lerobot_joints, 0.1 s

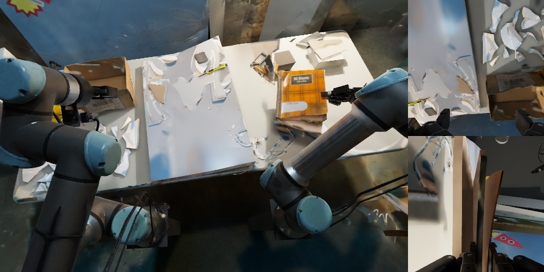R joints 33 -47 80 -48 -47 -79, 512 -513 164, 19 96 -19, 3 19 98, 19. L joints 73 -127 113 -104 -83 -15, 369 363 458, 49 -1 -87, 0 100 -1, 88. Camera -32 53 1023, 40 -1 -92, -5 -100 -2
{"right_j1.pos": 32.9, "right_j2.pos": -47.4, "right_j3.pos": 79.7, "right_j4.pos": -47.7, "right_j5.pos": -47.0, "right_j6.pos": -79.4, "right_grip.pos": 22, "left_j1.pos": 73.2, "left_j2.pos": -127.4, "left_j3.pos": 112.9, "left_j4.pos": -103.9, "left_j5.pos": -82.6, "left_j6.pos": -15.0, "left_grip.pos": 100}

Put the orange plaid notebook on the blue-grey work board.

{"right_j1.pos": 39.0, "right_j2.pos": -56.3, "right_j3.pos": 95.0, "right_j4.pos": -54.7, "right_j5.pos": -45.5, "right_j6.pos": -78.3, "right_grip.pos": 0, "left_j1.pos": 73.2, "left_j2.pos": -127.4, "left_j3.pos": 112.9, "left_j4.pos": -103.9, "left_j5.pos": -82.6, "left_j6.pos": -15.0, "left_grip.pos": 100}
